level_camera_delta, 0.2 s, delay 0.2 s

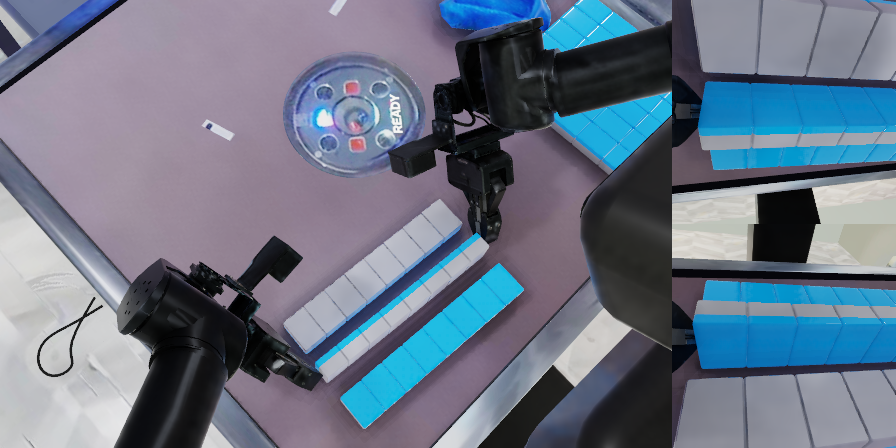R 216 939 326, 18 67 -72, -44 71 55, 0. L -37 939 122, 66 68 -32, 45 -70 -55, 0. Camera 972, 0 94 34, 100 0 0

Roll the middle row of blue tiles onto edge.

R500501502502499503500 L501501499503501501500
